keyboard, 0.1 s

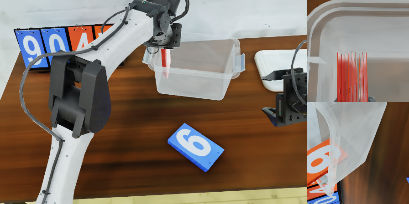R 254 490 414, -34 62 71, 6 76 -64, 73. L 22 527 661, 13 77 63, 99 -3 -16, 15. Camera 700, -2 78 63, 100 3 0

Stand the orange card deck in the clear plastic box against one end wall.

R> x1 L> a1 f4 w1 x6
